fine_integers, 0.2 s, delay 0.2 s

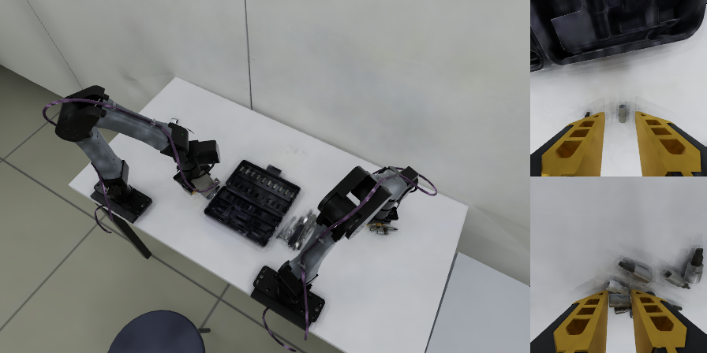R 328 -428 12, 0 0 -100, 51 -86 0, 24. L 149 112 28, 4 -6 -100, -98 17 -5, 33. Camera -239 -376 1035, 45 27 -85, 51 -86 0
32830,-42751,1220,30284,8355,-17,2369,14872,11187,2751,20148,-24010,1112,3266

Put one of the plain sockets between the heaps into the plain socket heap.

32285,-42556,419,30435,8479,-526,1922,14518,11759,1182,20220,-24098,6,3144
